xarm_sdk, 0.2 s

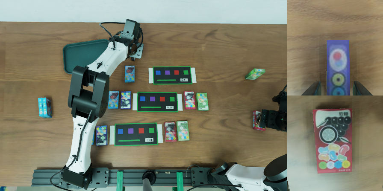R 205 -479 80, 16 -11 -98, -23 -97 7, 80. L 566 68 36, 50 -13 -86, -23 -97 2, 27. Camera 65 32 799, 33 -1 -94, 0 -100 1
right.set_servo_cartesian([204.8, -479.1, 79.7, 175.9, -10.3, -12.8])
right.set_gripper_position(750)
left.set_servo_cartesian([566.4, 67.8, 36.0, 178.6, -30.9, -12.3])
left.set_gripper_position(256)

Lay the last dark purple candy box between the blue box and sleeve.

right.set_servo_cartesian([204.8, -479.1, 79.7, 176.0, -10.2, -12.7])
left.set_servo_cartesian([567.2, 67.1, 35.5, 178.5, -30.7, -12.1])
left.set_gripper_position(254)
